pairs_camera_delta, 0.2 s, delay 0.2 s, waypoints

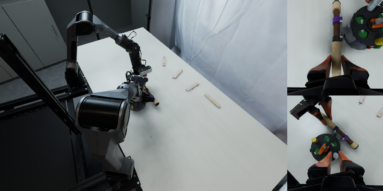R -16 16 745, 14 17 98, 96 23 -18, 14. L -13 -74 879, 21 84 51, -86 40 -31, 26. Camera 688, 1 -61 -79

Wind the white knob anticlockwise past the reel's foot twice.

R: position x=+8 y=-41 z=+31 rotation rx=+0.1 ry=-0.9 rz=+0.1 grip=-14 | L: position x=+0 y=+2 z=-1 rotation rx=+0.5 ry=+0.7 rz=-0.1 grip=-26
